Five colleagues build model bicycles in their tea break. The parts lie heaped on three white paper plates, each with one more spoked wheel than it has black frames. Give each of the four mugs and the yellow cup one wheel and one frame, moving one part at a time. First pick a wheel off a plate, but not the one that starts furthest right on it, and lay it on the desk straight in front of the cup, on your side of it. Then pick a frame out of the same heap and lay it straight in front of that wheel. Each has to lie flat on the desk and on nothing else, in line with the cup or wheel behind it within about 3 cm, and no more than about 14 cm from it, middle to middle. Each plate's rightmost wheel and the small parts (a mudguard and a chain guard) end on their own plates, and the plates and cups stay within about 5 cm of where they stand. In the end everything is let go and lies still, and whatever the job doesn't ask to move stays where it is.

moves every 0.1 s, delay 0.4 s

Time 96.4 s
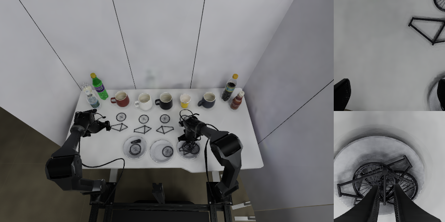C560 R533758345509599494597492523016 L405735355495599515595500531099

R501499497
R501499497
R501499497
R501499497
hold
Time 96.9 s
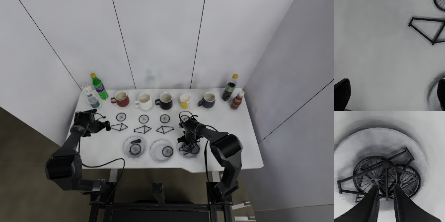C560 R533759342510599494598491519016 L405735355495599515595500531099

hold
hold
hold
hold
R501509502501500503500
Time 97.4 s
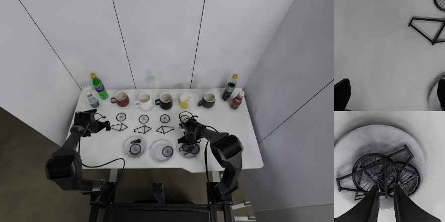C560 R533758342511599494598491520016 L405735355495599515595500531099

R502517504501500505500
R501519504501500505500
R501520503500500503500
R500515501
R501511500
R501507499
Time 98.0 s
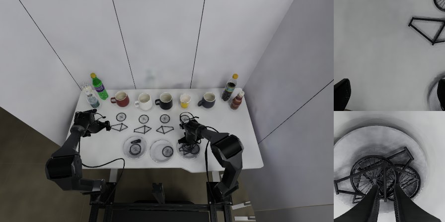C560 R534761342509600496598492520016 L405735355495599515595500531099

R501506499
R501505499
R501505499
R501505499
R501505499
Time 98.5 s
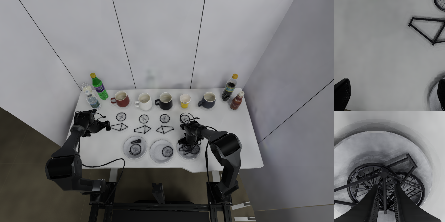C560 R533764343507600497598494520016 L405735355495599515595500531099

R501504499499500501485
R500502500500500501485
hold
hold
hold
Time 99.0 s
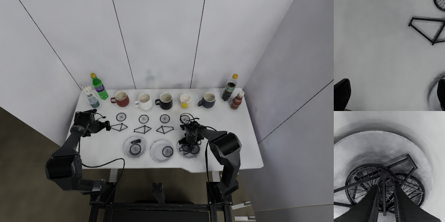C560 R534765343507600496598494520010 L405735355495599515595500531099

hold
R500494500
R500488500
R500477500
R500467500
R500472500
R499481502
R499489502
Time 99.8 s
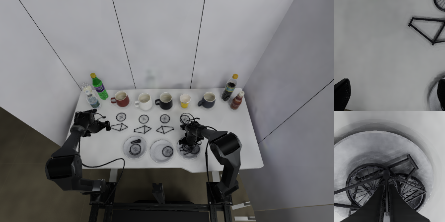C560 R534765343506600496598495520004 L405735355495599515595500531099

R499492502
R499492502
R498492503
R499493502
R499496501
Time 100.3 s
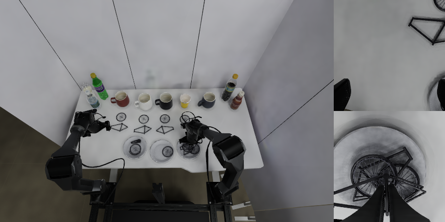C560 R534759342506600496598495520004 L405735355495599515595500531099

hold
hold
hold
R499500508500508500497
R498500515501516501497
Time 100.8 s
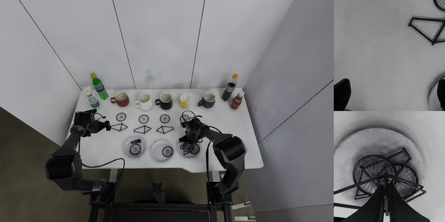C560 R534757343506600496598495520004 L405735355495599515595500531099

R498501526501523501497
R499505533501526501497
R499508539500525501497
R499510541500524501497
R499509530500518500497
R500512526500518500497
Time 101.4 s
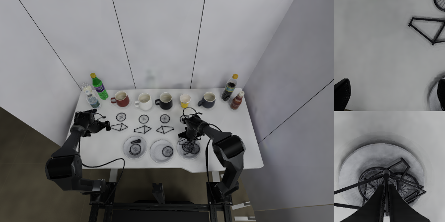C560 R532756349504600498600496505004 L405735355495599515595500531099

R500515524500518500497
R501515521499517500497
R501517516500517500497
R501518512500517501497
R501518509500516501497
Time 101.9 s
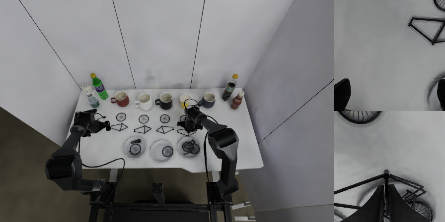C560 R531758364502600499598498478004 L405735355495599515595500531099

R500515509501513501497
R500513507501508500497
R500512505501505500497
R500513504501504500497
R500514503501503500497
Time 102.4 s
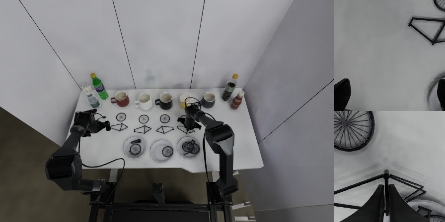C560 R531764369501600498591498458004 L405735355495599515595500531099

R501512503
R501511501
R502510500
R502509500
R502509499
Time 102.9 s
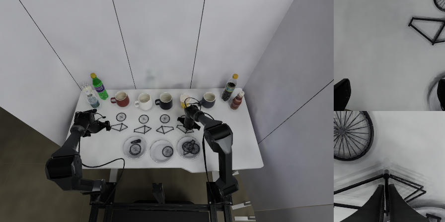C560 R530767371501600499588499453004 L405735355495599515595500531099

R502508499
R502508499
R502507499499502500514
R502507499499502500512
R502506499499502500508
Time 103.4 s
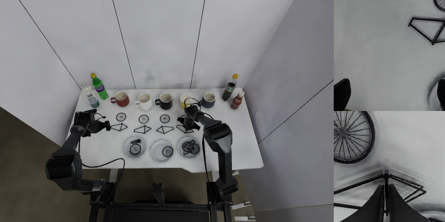C560 R530768371501600500588499453004 L405735355495599515595500531099

R502504499
R501503498
R501501498
hold
hold
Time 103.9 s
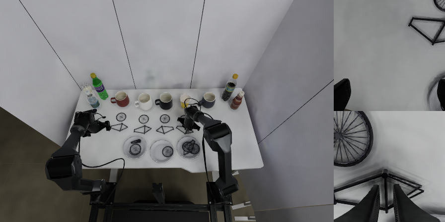C560 R530769371501600500588499452015 L405735355495599515595500531099

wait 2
R500491498
R500481496500499499500
R499472481499499497500
R498465466499499496500
R498473456498499495540
R498482454498499495540
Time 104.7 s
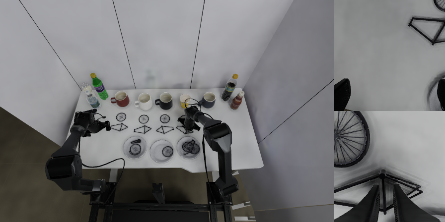C560 R530769371501600499587499452015 L405735355495599515595500531099

R499490459498499495540
R500493473499499496531
R500496479500499497518
R500498481500499497506
R500499481500499497500
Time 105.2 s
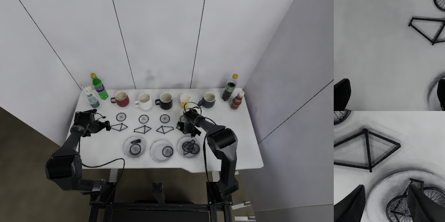C560 R530760359504600497587495451048 L405735355495599515595500531099

R499499484501498497500
R499498489501498498500
R498498492
R498499493501499498500
R499500493501499498500
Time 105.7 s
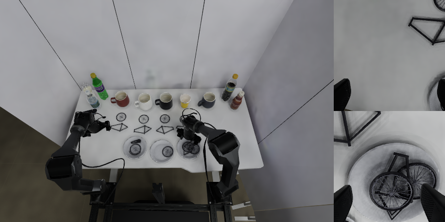C560 R530760347509599494586489451078 L405735355495599515595500531099

R499500493501498497500
R499500493501498497500
R499499496
R499498498
R500497500
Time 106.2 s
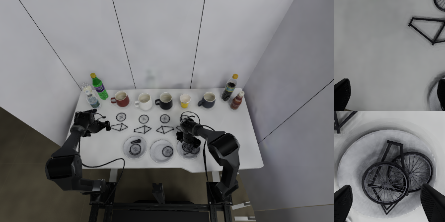C560 R530761343511599493586487451078 L405735355495599515595500531099

R499497501
R499497502
R499497502
R499497501
R500498501
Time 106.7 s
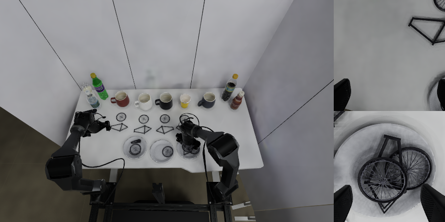C560 R530762341513599493586485451078 L405735355495599515595500531099

hold
hold
hold
R499509500499493501500
R498517500498486501500
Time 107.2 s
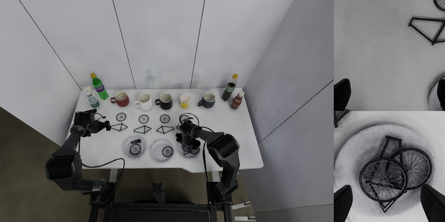C560 R529761341513599494587485452078 L405735355495599515595500531099

R499521500497486501500
R500522499497489500500
R502516498498494499500
R502511498498497499500
R502507498
R502506498
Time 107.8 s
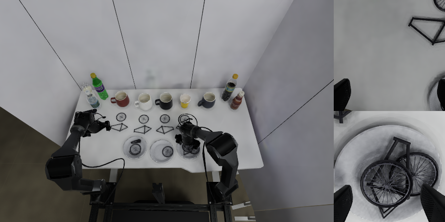C560 R529764342513599495591486461078 L405735355495599515595500531099

R502505499
R502505499
R502505498
R502505498
R501504499499499500483
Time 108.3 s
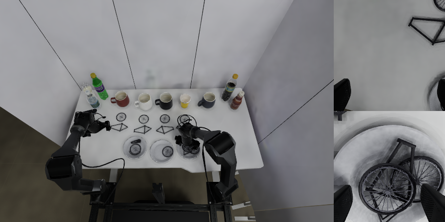C560 R529767342513599495592486464078 L405735355495599515595500531099

R501502499500499500483
R500501499500500500490
R500501499500500500495
R500501499500500500495
R501500500500500500495
R501494500500500500505
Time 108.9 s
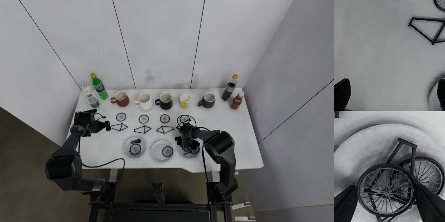C560 R529768341514599494593485466067 L405735355495599515595500531099

R500488499
R500477499
R500467500
R499473501
R498482502
R497490502
R497492503
R496492503
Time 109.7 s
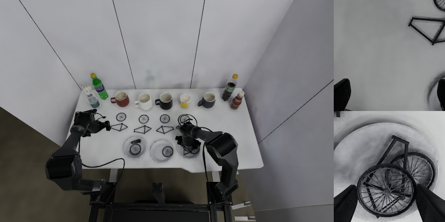C560 R530764341514599494593485466067 L405735355495599515595500531099

R496492503
R497493502
R498496501
hold
hold
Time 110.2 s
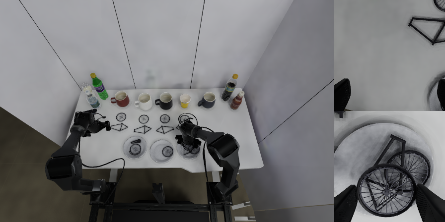C560 R530761341514599494593484466067 L405735355495599515595500531099

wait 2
R507500509501500501500
R513500518
R520500528502500502500
R524501534503500502500
R524504532
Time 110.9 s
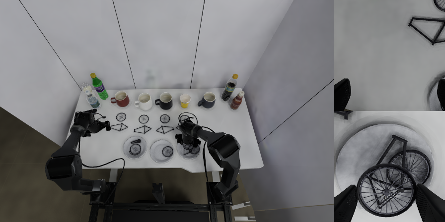C560 R529759341513599494593485466067 L405735355495599515595500531099

R524505533502499501500
R525506535502499501500
R526505536
R527506536502499501500
R527506536502499501500
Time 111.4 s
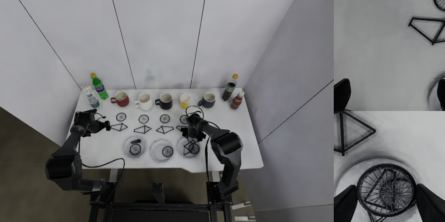C560 R537758352511599496593489464067 L405735355495599515595500531099

R526507535502499502500
R526507535
R526508534501499502500
R526508532
R526510532501500501500
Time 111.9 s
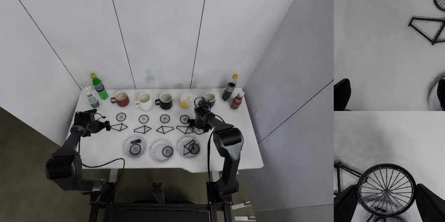C560 R548759367509600500593492465067 L405735355495599515595500531099

R525512531501500501500
R523512528501500502500
R516510518
R512511514
R510512512500500501500
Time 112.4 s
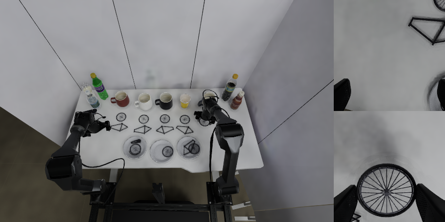C560 R558761382506600503593495465067 L405735355495599515595500531099

R510513512
R510512511501500501500
R508510509
R505510506
R504511505
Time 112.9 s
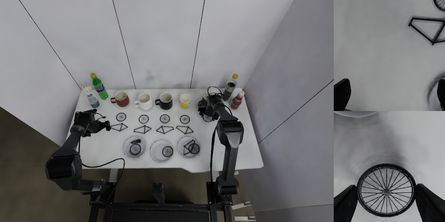C560 R564764389505600505594497465067 L405735355495599515595500531099

R503512505
R503513505
R503511505
R502510504
R502507504
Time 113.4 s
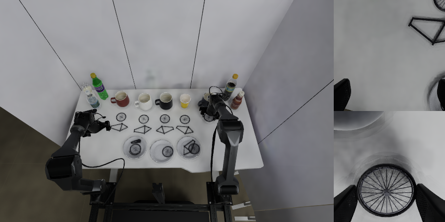C560 R566767391504600504594498465067 L405735355495599515595500531099

R502506504
R502506503
R501505503
R501505503501500500514
R501505503501500500514
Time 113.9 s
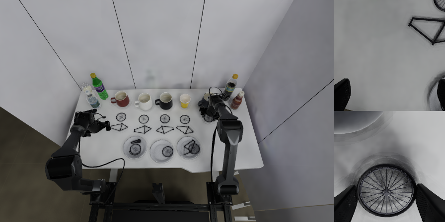C560 R567769392504600504594498465067 L405735355495599515595500531099

R501504502501500500509
R501502502
hold
hold
hold
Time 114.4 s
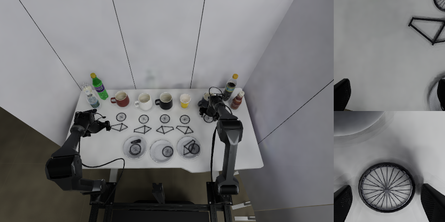C560 R567770392504600504594498465079 L405735355495599515595500531099

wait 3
R498491497500498500500
R496481493499496500500
R488476482498489500460
R481474471497484500460
R481480470496484499460
R477486467496484499469
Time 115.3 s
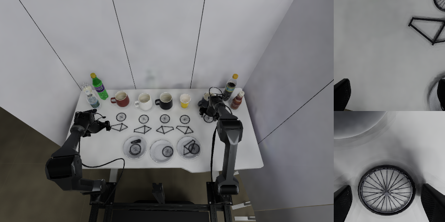C560 R567770393504600505594498466079 L405735355495599515595500531099

R476489464495483499481
R477491465496484499493
R476492464496483499500
R475493462496482499500
R477494465497483499500
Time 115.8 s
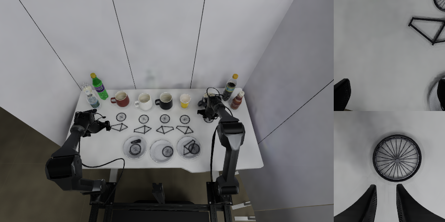C560 R561762384503600504599498484019 L405735355495599515595500531099

R477496465498482499500
R476497464498482499500
R478498467498483499500
R478499466498482499500
R478500465498482499500
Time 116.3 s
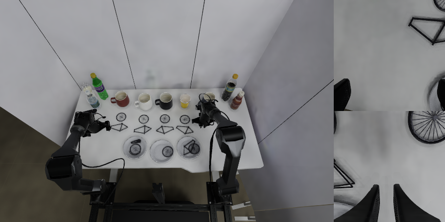C560 R552759370503600499600497507015 L405735355495599515595500531099

R479500467498483499500
R479501466497482499500
R480502467498482499500
R481503468498483499500
R484503473498484499500
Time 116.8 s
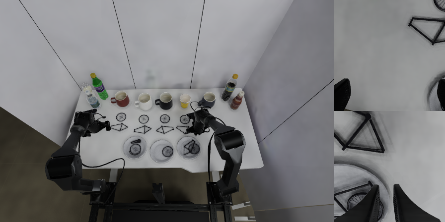C560 R543759357504600497595497530015 L405735355495599515595500531099

R488503478498485498500
R490502481498487499500
R493502484499488499500
R495501487499491499500
R496501489499491499500
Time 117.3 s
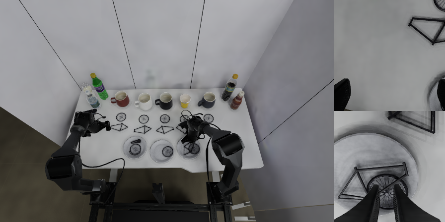C560 R535760345505600495586498551015 L405735355495599515595500531099

R497501489499490499500
R497502489498488499500
R497502488498487499500
R498501490498489499500
R500501491499493498500
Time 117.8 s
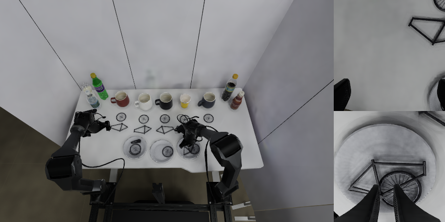C560 R532761341506600494579499561015 L405735355495599515595500531099

R501501493499496498500
R502501494
R503501495
R503501495
R503501495
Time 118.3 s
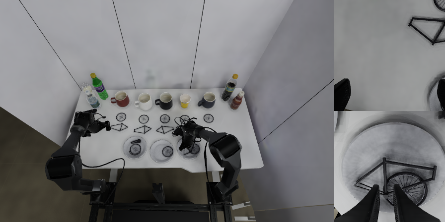C560 R530761339507600493570500571015 L405735355495599515595500531099

R502500496
R501500497
hold
hold
hold
hold
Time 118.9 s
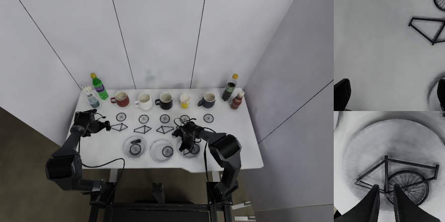C560 R531761338508599493569499572015 L405735355495599515595500531099

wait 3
R500509501501500499500
R500518501502500499500
R500522501
R500522501502500499500
R499516501
R499511502
